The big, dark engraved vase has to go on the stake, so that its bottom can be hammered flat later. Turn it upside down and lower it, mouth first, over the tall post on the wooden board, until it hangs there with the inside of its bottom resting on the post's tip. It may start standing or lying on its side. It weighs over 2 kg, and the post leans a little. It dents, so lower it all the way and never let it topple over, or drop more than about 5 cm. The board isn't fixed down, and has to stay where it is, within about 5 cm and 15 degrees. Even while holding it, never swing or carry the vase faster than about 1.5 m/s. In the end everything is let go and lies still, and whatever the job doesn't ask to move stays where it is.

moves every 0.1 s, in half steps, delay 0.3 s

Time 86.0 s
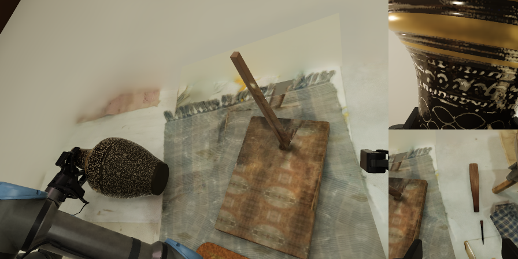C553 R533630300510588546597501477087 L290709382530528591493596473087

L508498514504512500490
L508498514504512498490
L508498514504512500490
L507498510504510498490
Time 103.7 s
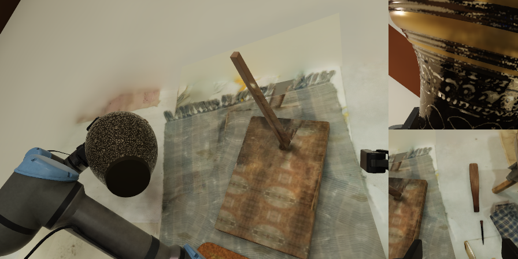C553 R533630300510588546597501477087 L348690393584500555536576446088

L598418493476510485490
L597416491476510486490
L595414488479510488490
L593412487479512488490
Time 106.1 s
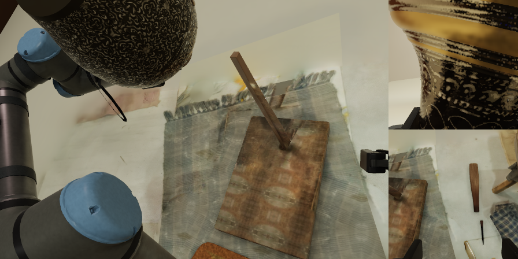C553 R533630300510588546597501477087 L443608374600500502502518402088

L529488491493508499490
L525490493494506501490
L525492493493506499490
L530494493494506501490
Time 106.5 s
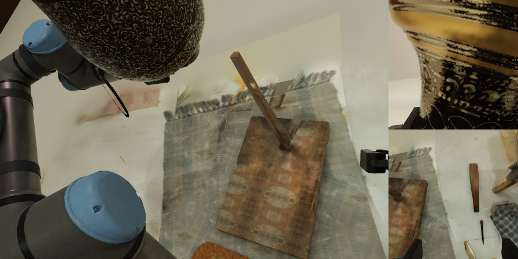C553 R533630300510588546597501477087 L448606372600500498498514401088

L533494492491506500490
L532496492494506501490
L530494493492508501490
L532494492494508501490
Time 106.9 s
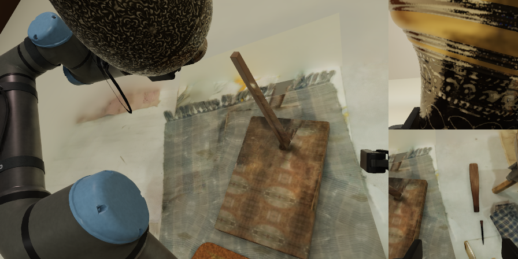C553 R533630300510588546597501477087 L454604371600500493493510401088

L532494492491508500490
L528496494493506499490
L524498496494506501490
L524500496494504501490
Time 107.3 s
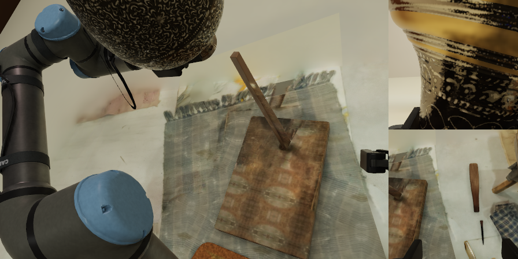C553 R533630300510588546597501477087 L459603369599500489489506401088

L524502496494504501490
L523502496494504501490
L520502495496506500490
L518500496496504500490
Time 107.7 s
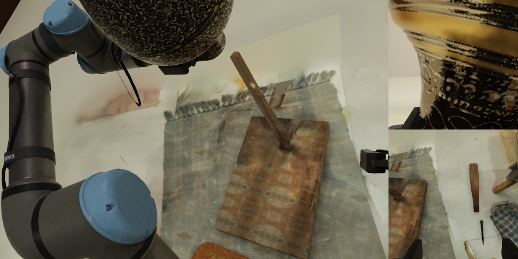C553 R533630300510588546597501477087 L465603368599500485485502401088

L516500497496504500490
L516500497
L510500498496502502490
L510500498
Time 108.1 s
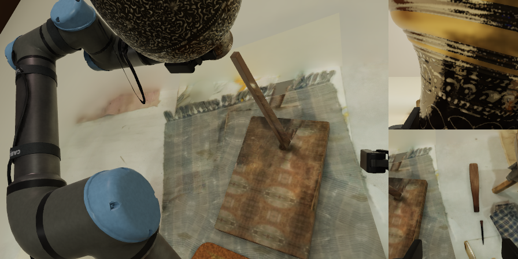C553 R533630300510588546597501477087 L467603367598500483483500402088

L508500499496502502490
L511500495
L510500498498502501490
L510502498497502499490
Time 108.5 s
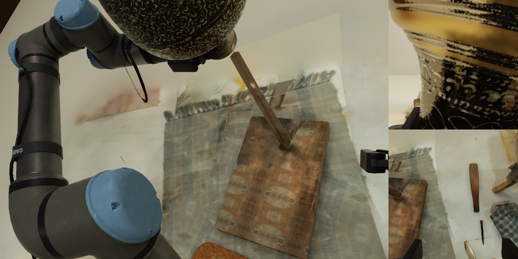C553 R533630300510588546597501477087 L470603367598500481481498402088

L508500499
L506500499497502499490
L506500499
L506500499
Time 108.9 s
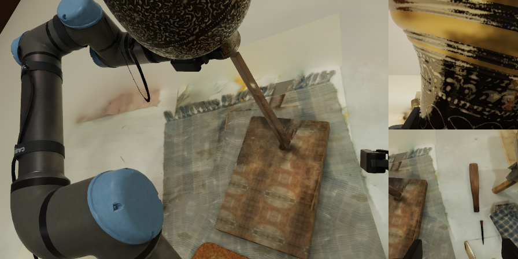C553 R533630300510588546597501477087 L471603366598500480480497402088

L506502499496502502490
L506502499
L506502499
L505500498
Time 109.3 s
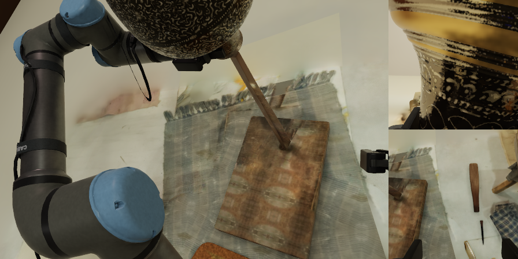C553 R533630300510588546597501477087 L472603366598500479479497402088

L506502499
L506502499
L506500499497502499490
L505500498
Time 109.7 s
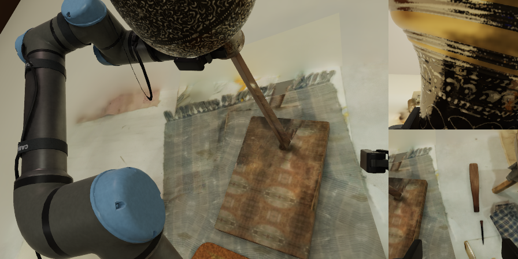C553 R533630300510588546597501477087 L473603366598500479479496402088

L504500498
hold
hold
hold
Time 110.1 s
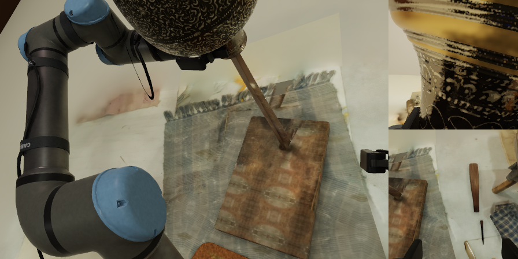C553 R533630300510588546597501477087 L474604366598500478478495403088

hold
L502502499
L502506499
L502514499
L500520500
L502526499
L501526497
L501526497
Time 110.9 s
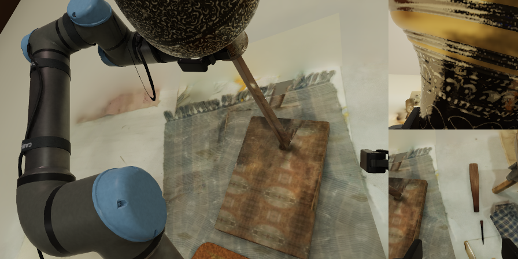C553 R533630300510588546597501477087 L474606366597499478478494403088

L501526497499500503490
L501528497
L503530497
L503528497
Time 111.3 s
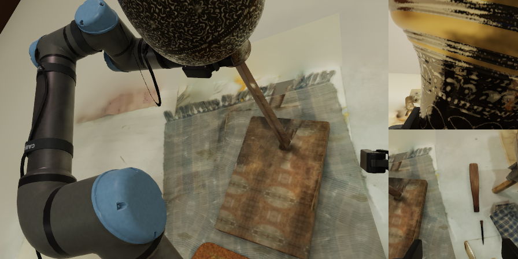C553 R533630300510588546597501477087 L475611366597500478478494403088

L504528498
L504528498500500500490
L504530498
L504532498498500501490
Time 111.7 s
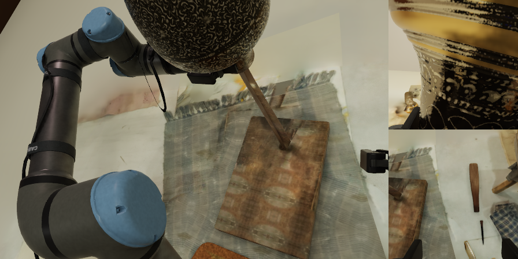C553 R533630300510588546597501477087 L475617365597500478478493403088

L502532499
L502522499
L502522499
L504524498
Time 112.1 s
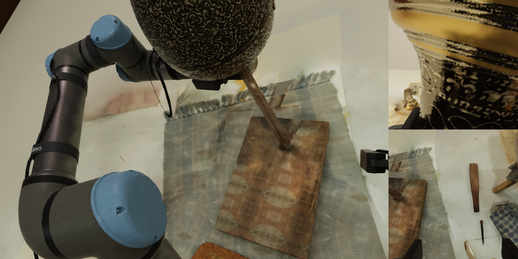C553 R533630300510588546597501477087 L476623365597500477477492403088

L504532498498498501490
L504530498
L502530499
L501530497
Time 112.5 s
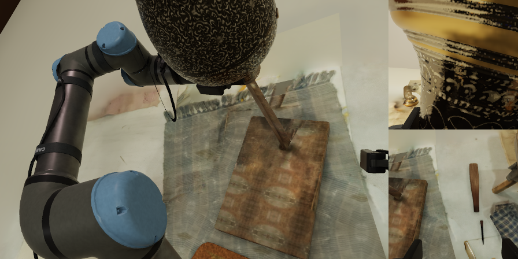C553 R533630300510588546597501477087 L476628365597500477478492403088

L502524499
L504524498
L504526500
L502534499
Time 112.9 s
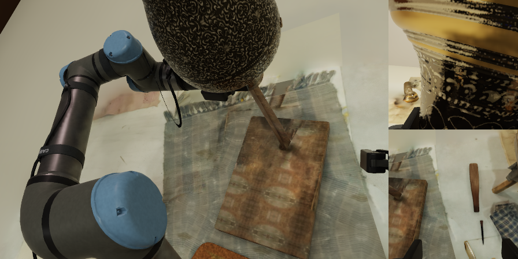C553 R533630300510588546597501477087 L476633365598501478478491403088

L503534501
L502534499
L503536501
L502528499
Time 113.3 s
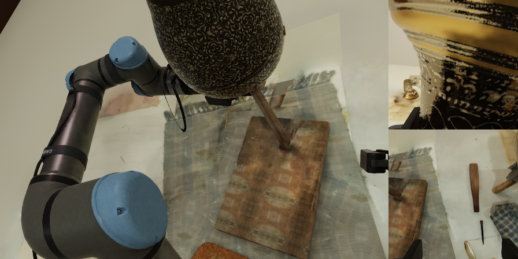C553 R533630300510588546597501477087 L477639364598501478478491403088

L503528501
L502528499
L503534501
L503534501
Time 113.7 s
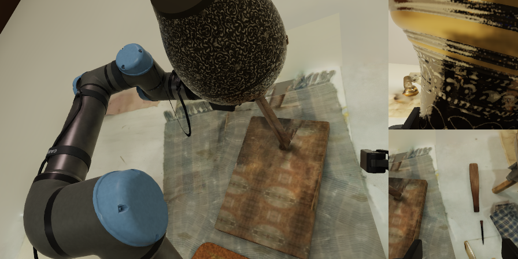C553 R533630300510588546597501477087 L477644364598501478478491403088

L503536501
L502536499
L502528499
L503526501
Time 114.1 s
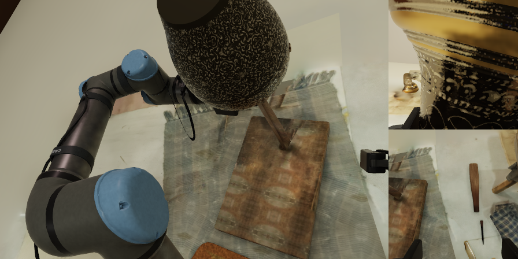C553 R533630300510588546597501477087 L478650364598501478478491403088

L503528501
L504536500
L504536498
L504534498
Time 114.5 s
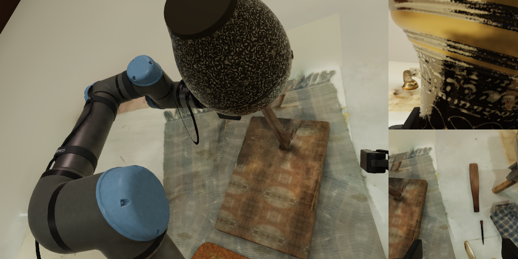C553 R533630300510588546597501477087 L478654363598501478478491403088

L502534499
L503528501
L503528501
L503528501
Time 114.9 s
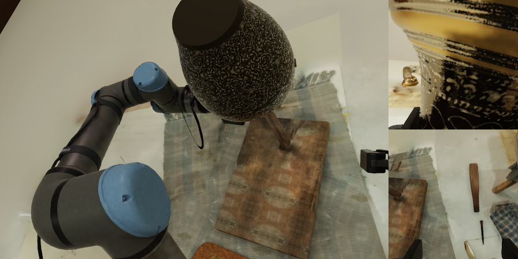C553 R533630300510588546597501477087 L479660363598501478478491403088

L502534499
L502534499
L502536499
L503536501
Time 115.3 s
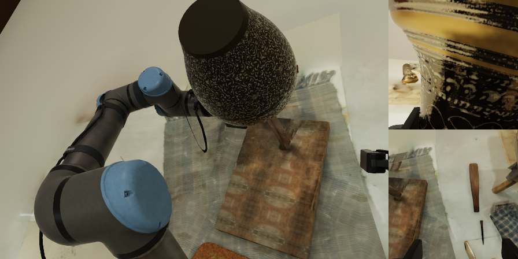C553 R533630300510588546597501477087 L479666363598501478478491403088

L503528501
L503528501
L502528499498500501490
L503536501
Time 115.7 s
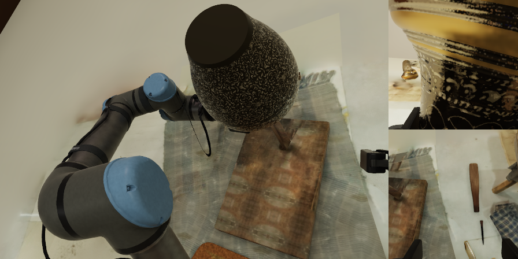C553 R533630300510588546597501477087 L479671363598501478478491403088

L503534501
L503536501498500501490
L500530500
L501532502496500500490
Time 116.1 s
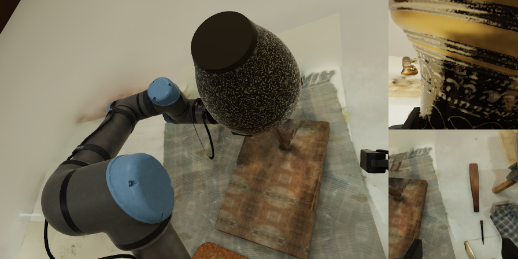C553 R533630300510588546597501477087 L480677363598501478478491403088

L499532503494500501490
L500536504494500501490
L500530504494500501490
L499532503
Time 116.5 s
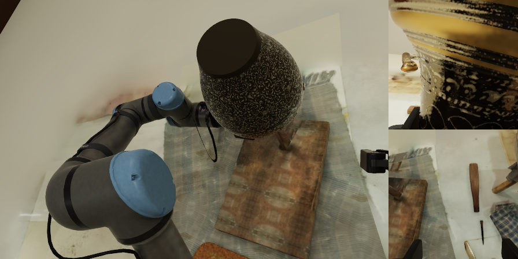C553 R533630300510588546597501477087 L480682362598501478478489403088

L501530502494500501490
L499530503496500500490
L499526503493500499490
L499524503
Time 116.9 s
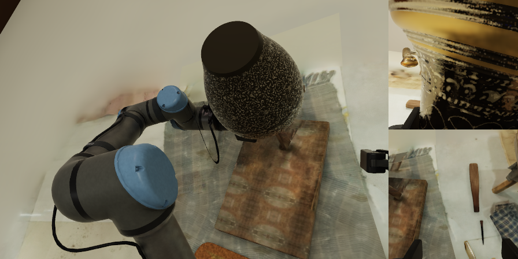C553 R533630300510588546597501477087 L480688363598500478478485404088

L500520504496500500490
L500520504
L500518504496500502490
L499516503
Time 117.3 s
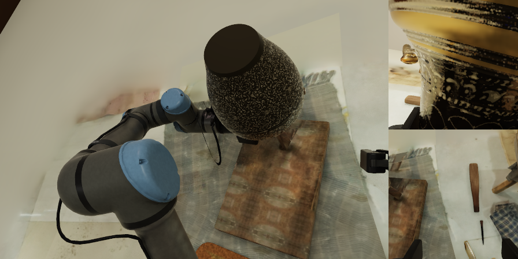C553 R533630300510588546597501477087 L480692363597499478478482404088

L499516503498502501490
L499516503497500499490
L499512503
L501508502
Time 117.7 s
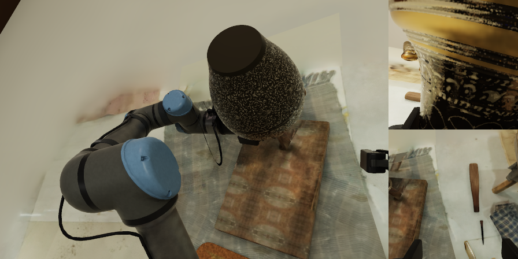C553 R533630300510588546597501477087 L480695364597499478478480405088

L499510503
L499510503
L499510503498500501490
L499508503
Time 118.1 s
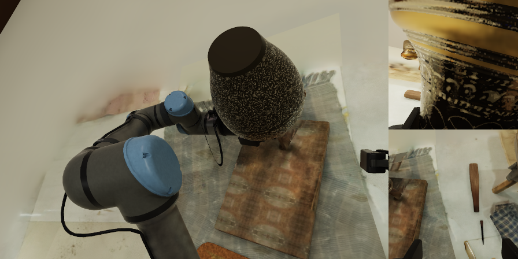C553 R533630300510588546597501477087 L480697364597498477478478405088

L499510503
L499508503
L501508502
L500500500
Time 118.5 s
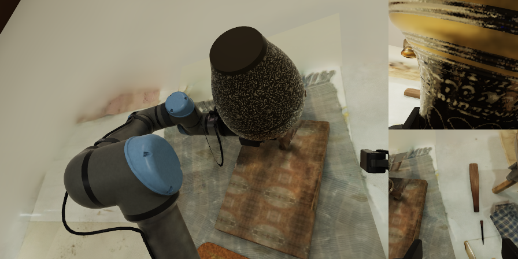C553 R533630300510588546597501477087 L480698364597499477478477405087

hold
L499488498
L500488500
L500480500
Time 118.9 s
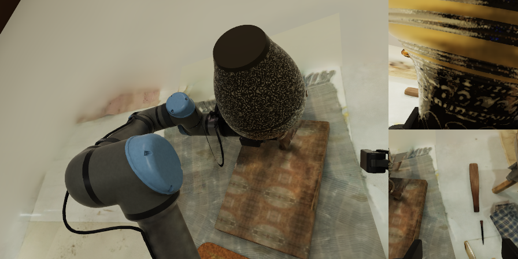C553 R533630300510588546597501477087 L480699364597498477478477405087

L500478500
L498470501
L498468501
L498468501
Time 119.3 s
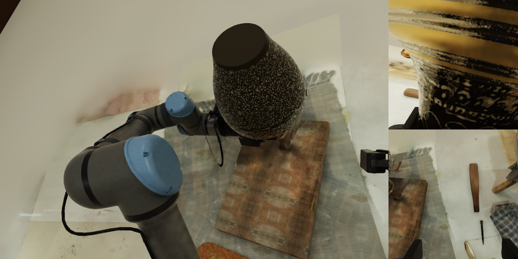C553 R533630300510588546597501477087 L480697363597498477478477405087

L498468501
L498468501
L498478501
L498488501
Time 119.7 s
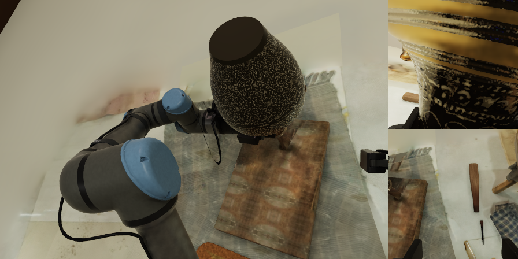C553 R533630300510588546597501477087 L480692363597498477478477405087

L499496503
L499496503
hold
hold
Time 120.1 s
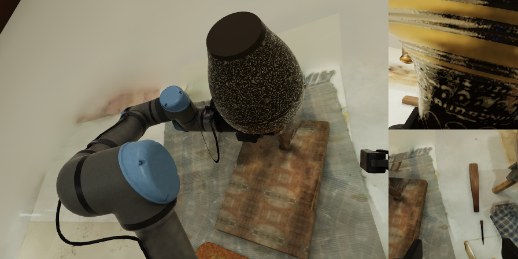C553 R533630300510588546597501477087 L480689363597498477478477405087

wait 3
L500502500
L500504500
L500506500
L500506500
L499508498
L499510498
L501512497
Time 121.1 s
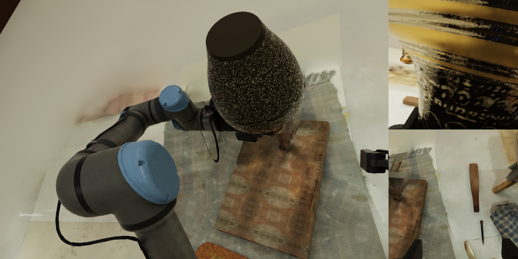C553 R533630300510588546597501477087 L480689364597499477478478405087

L502512499
L502512499
L502512499
L502510499
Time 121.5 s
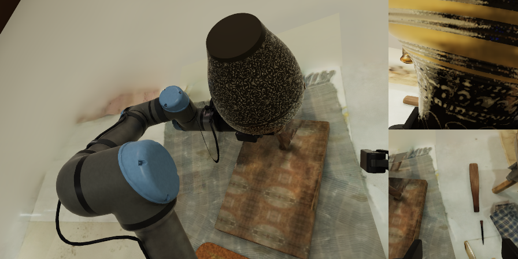C553 R533630300510588546597501477087 L480690363597499477478478405087

L502510499
L502512499499500498490
L502512499
L504512498
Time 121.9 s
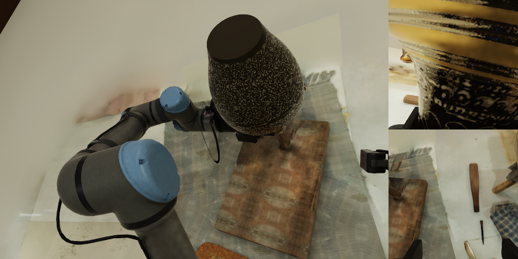C553 R533630300510588546597501477087 L480691364597499477478478405087

L502510499
L502512499
L502512499
L502512499499500498490
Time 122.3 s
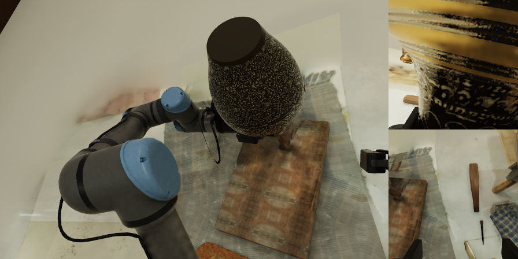C553 R533630300510588546597501477087 L480692364597498477477479405087

L502510499
L502510499
L502510499
L502510499
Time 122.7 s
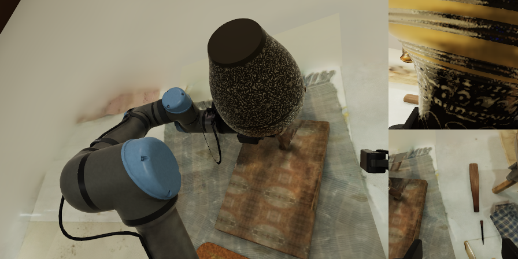C553 R533630300510588546597501477087 L480693364597498477477479405087

L502510499
L502510499
L504512498499500498490
L504510498
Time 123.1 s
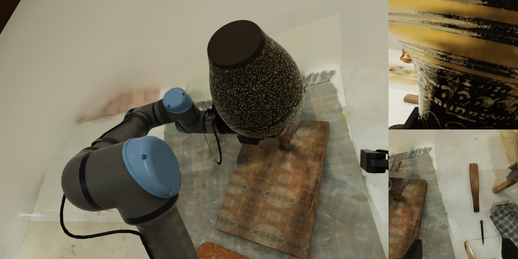C553 R533630300510588546597501477087 L480693364597498477477479405087

L502510499
L501508502
L502510499
L502510499
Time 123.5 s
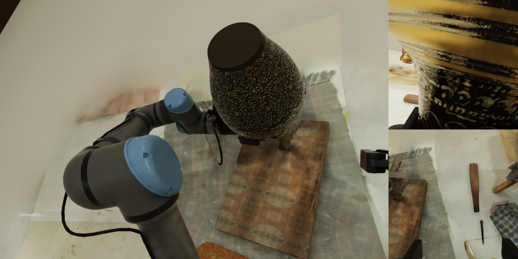C553 R533630300510588546597501477087 L481694363597497477477480405087

L502512499
L502512499
L502512499
L502510499
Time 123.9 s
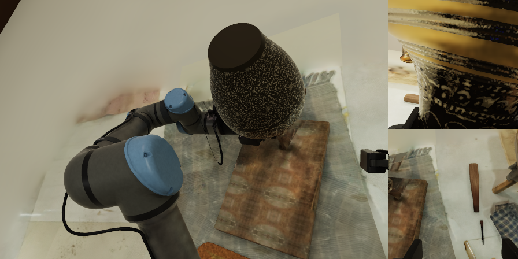C553 R533630300510588546597501477087 L481695364597497477477480405087

L502510499
L501510497
L501510497
L501510497
